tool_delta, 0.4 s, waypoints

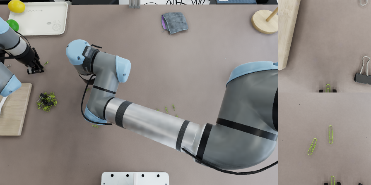R -185 772 305, 0 100 0, 61 0 -79, 18. L -470 772 398, 0 100 0, -19 0 98, 18. Camera 785, 1 94 34, 100 -1 0

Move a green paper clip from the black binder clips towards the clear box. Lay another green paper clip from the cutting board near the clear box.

R500501492500500500499 L500500500500500500499
